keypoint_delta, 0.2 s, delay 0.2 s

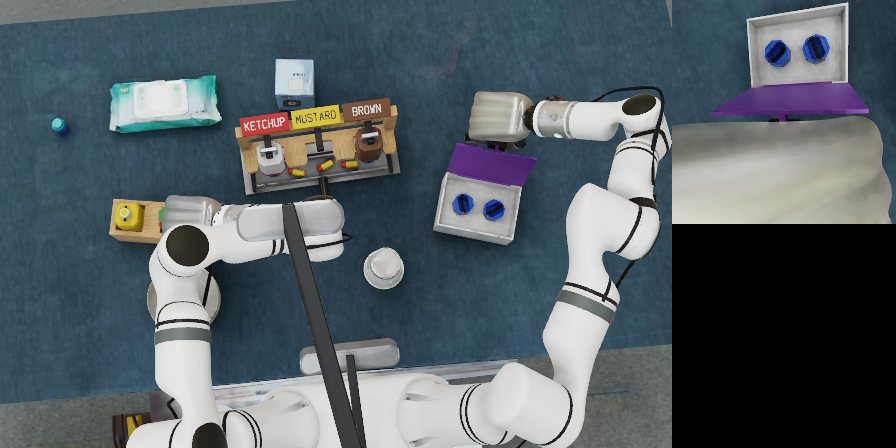R 284 1416 413, 14 94 -31, -94 22 24, 31, tips -18 95 120, -34 126 144, -32 81 87, -42 81 67, -56 83 54. L -231 1407 293, 7 92 40, -100 4 8, 35, tips -3 93 122, 13 128 146, 18 80 84, 35 78 77, 50 82 63. Camera 1569, 0 98 19, 100 0 0

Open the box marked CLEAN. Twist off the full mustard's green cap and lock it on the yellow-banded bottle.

R500500500485503504514496496t500499501i500501500 L515502490529496503460500508i500501500
